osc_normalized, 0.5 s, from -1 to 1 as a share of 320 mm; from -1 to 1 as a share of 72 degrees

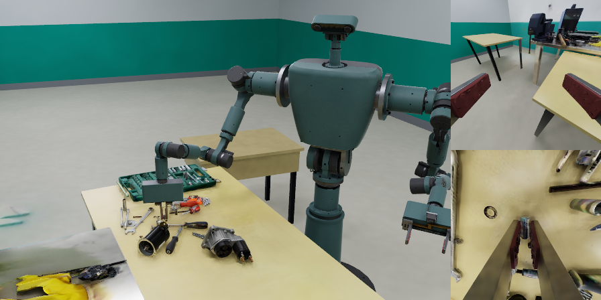R 488 -508 14, 0 1 -100, -60 80 0, 9. L 514 417 180, 96 -1 -26, -1 -100 0, 86. Base. Camera 1752 472 862, -82 -46 -34, -49 87 0

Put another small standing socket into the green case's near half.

[-0.025, -0.001, 0.093, 0.000, -0.001, 0.076, 1.00, 0.000, 0.000, 0.000, 0.000, 0.000, 0.000, -1.00, 0.000, 0.000, 0.000]
